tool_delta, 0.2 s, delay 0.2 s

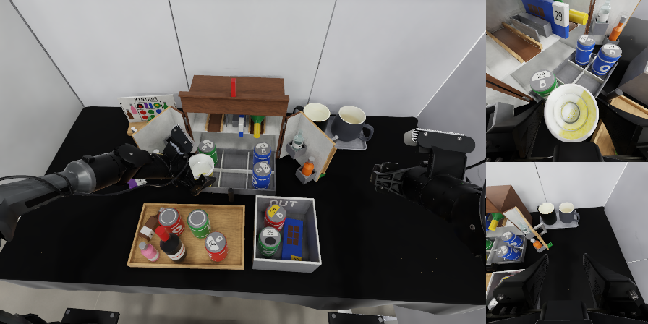R 296 403 256, 9 69 72, 99 2 -14, 61. L -111 553 365, 56 71 42, 60 1 -80, 88. Camera 638, 0 82 57, 100 0 0

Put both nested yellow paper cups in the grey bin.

R500500500500500500499 L494502500500499499491
